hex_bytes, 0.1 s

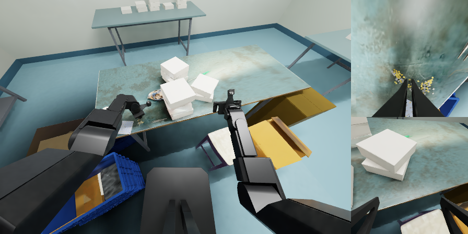R 296 513 395, 10 52 85, 99 -13 -3, 99. L -251 651 373, 0 100 -1, 58 0 -82, 7. Base. Camera 672, 0 87 50, 100 0 0

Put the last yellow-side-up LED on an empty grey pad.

80080080080080080002A80B7FA81B80E809805E9A800800800
